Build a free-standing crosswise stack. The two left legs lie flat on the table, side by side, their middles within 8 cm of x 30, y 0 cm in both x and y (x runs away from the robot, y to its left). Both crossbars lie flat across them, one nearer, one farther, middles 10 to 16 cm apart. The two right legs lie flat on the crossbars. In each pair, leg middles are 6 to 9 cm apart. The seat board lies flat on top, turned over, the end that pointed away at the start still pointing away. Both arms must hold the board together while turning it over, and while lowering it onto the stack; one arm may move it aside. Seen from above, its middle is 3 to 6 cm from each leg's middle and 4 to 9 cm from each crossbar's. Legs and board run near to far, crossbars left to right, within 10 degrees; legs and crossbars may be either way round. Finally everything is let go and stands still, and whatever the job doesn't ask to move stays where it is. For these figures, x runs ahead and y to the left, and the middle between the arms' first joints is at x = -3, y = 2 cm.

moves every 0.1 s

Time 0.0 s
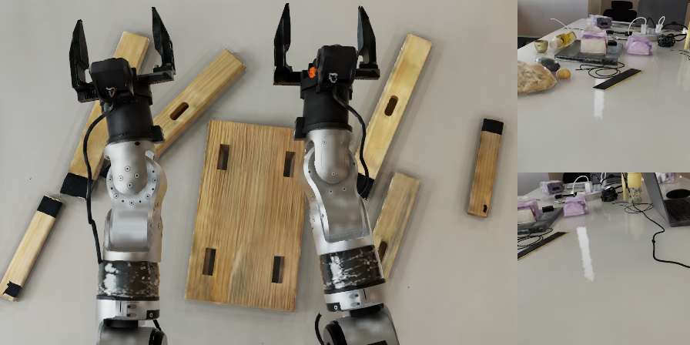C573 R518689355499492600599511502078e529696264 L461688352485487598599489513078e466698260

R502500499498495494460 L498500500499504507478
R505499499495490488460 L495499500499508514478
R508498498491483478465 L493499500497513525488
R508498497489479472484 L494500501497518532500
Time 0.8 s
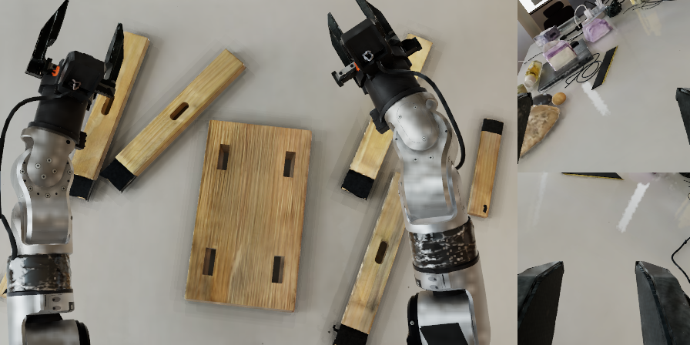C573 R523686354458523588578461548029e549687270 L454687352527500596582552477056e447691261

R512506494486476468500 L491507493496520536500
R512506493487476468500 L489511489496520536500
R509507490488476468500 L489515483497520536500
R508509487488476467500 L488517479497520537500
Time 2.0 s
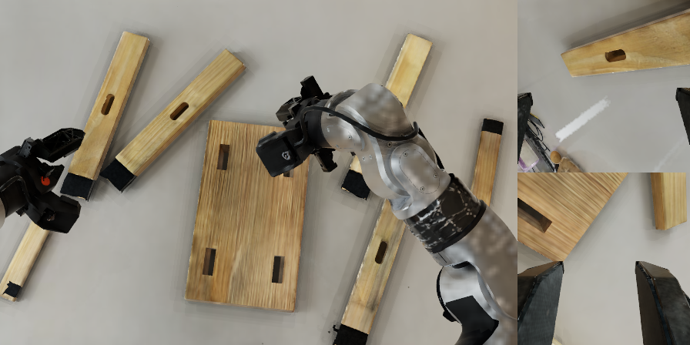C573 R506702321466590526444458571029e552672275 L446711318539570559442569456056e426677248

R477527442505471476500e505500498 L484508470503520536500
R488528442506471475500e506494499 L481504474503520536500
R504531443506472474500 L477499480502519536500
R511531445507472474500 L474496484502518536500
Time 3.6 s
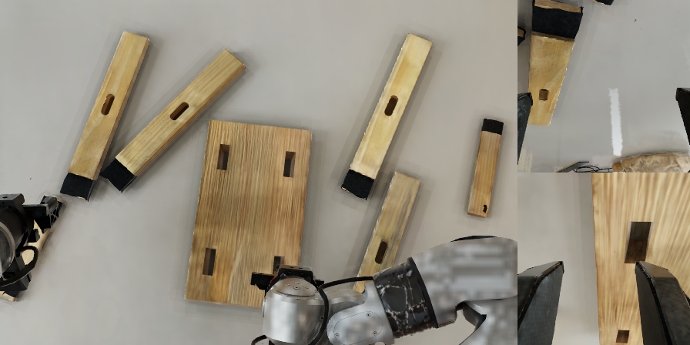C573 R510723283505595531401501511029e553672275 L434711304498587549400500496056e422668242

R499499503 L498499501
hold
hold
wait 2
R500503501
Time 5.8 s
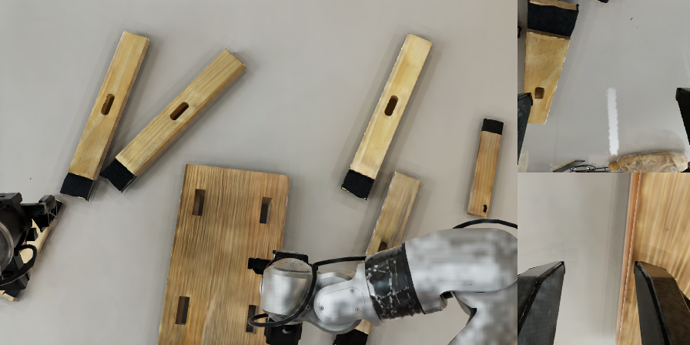C573 R509730287503596526401501511028e550668277 L433711304498587549400500495056e422668242

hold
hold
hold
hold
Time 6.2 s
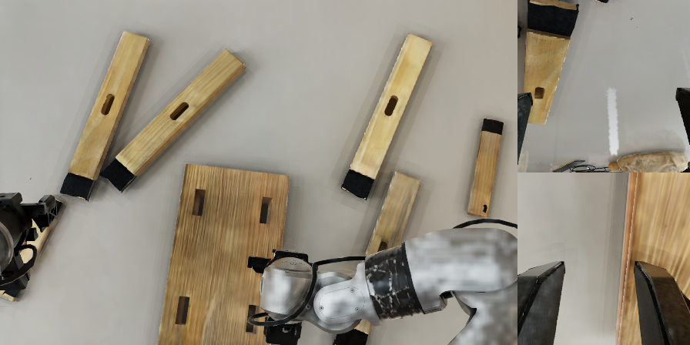C573 R509730288503596527401500511028e551668277 L433711304498587549400500495056e422668242

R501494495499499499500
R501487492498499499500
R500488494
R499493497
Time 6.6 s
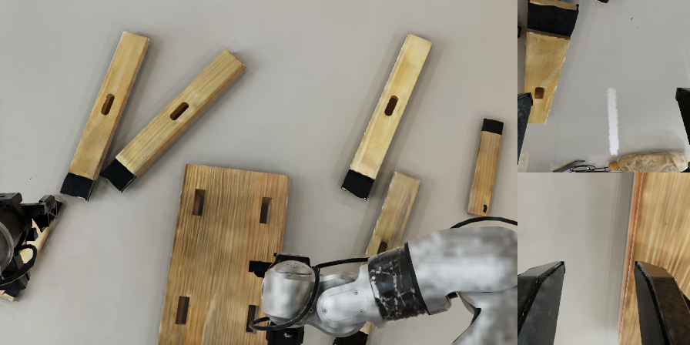C573 R510727286504597525401501510028e551666277 L433711304498587549400500495056e422668242

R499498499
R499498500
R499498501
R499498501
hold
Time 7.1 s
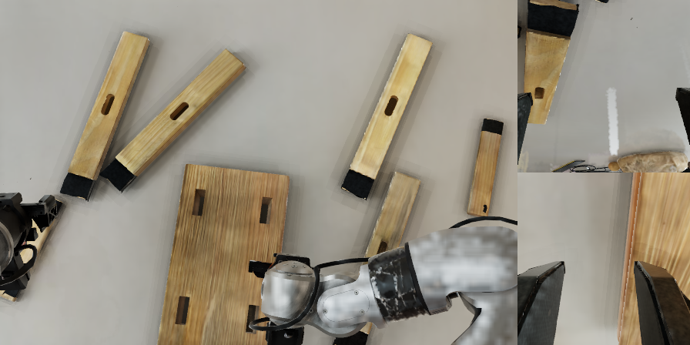C573 R509727286504597525401501510028e551666277 L433711304498587549400500495056e422668242

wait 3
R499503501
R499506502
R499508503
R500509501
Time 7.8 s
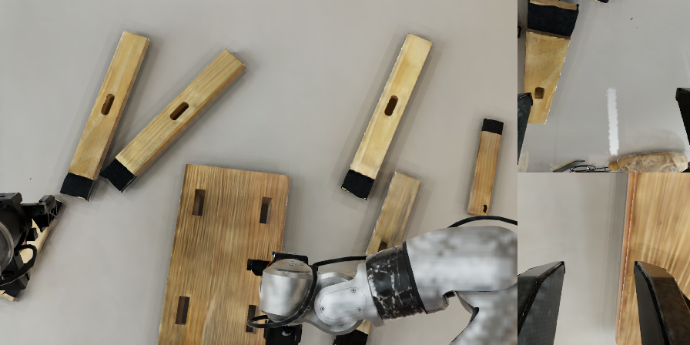C573 R509728286504597525401501511028e550667277 L433711304498587549400500495056e422668242

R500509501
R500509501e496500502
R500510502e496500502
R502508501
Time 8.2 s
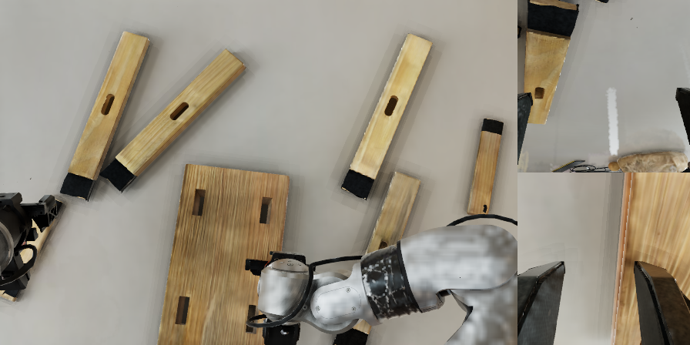C573 R508730287503597526400501510028e549667277 L433711304498587549400500495056e422668242

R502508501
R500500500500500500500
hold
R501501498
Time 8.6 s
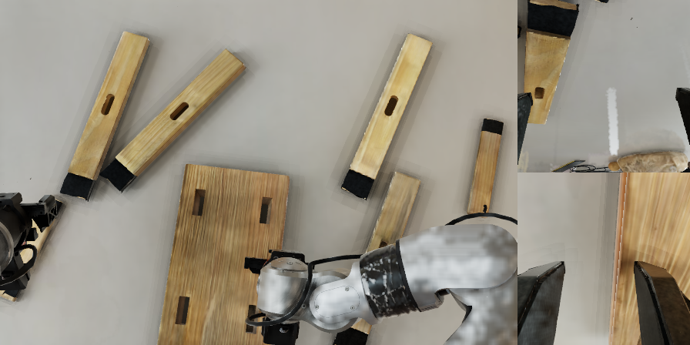C573 R508730288503596526400500510028e549666277 L433711304498587549400500495056e422668242

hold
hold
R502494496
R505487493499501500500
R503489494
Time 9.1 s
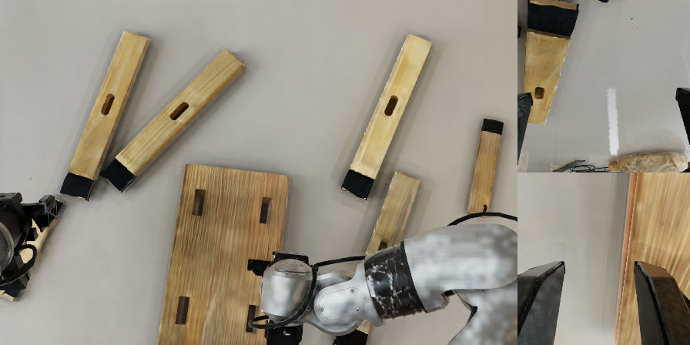C573 R509727286503597526401501510028e550665277 L433711304498587549400500495056e422668242

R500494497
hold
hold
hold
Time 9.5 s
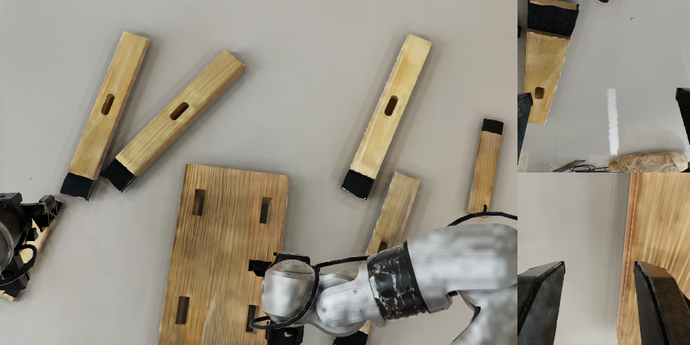C573 R509727286503597525401500511028e551665277 L433711304498587549400500495056e422668242

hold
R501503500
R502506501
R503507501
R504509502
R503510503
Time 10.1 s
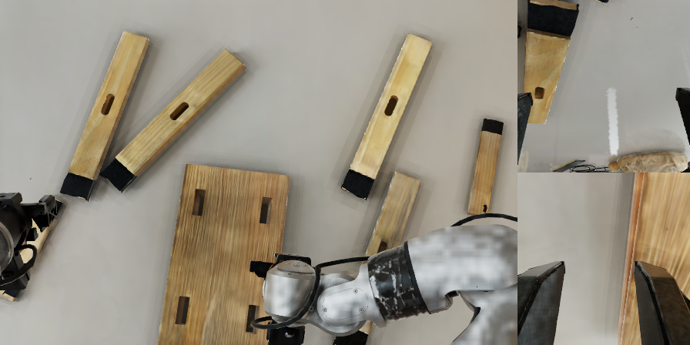C573 R510728286503597525401500511028e551665277 L433711304498587549400500495056e422668242

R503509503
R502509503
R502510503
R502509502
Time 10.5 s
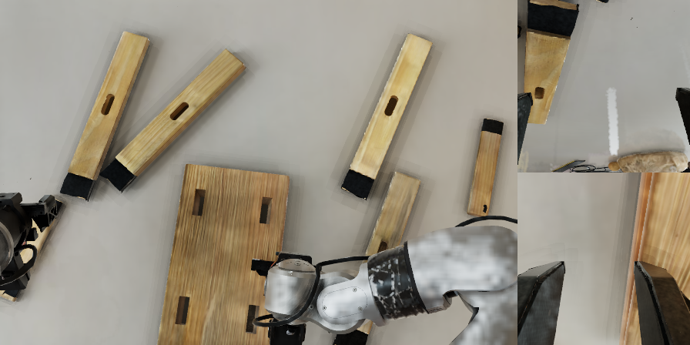C573 R510730287503597525401500510028e551666277 L433711304498587549400500495056e422668242

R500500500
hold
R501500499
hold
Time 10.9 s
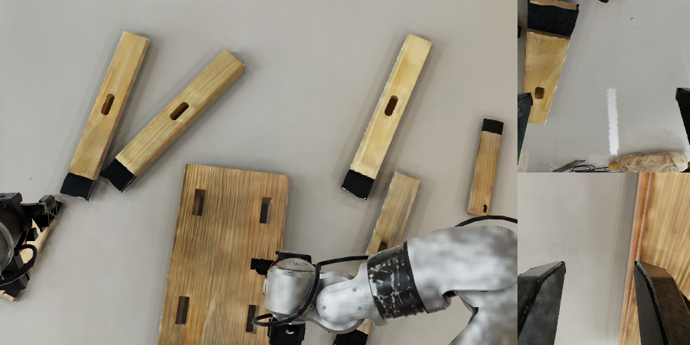C573 R510730287503597525401500510028e551666277 L433711304498587549400500495056e422668242

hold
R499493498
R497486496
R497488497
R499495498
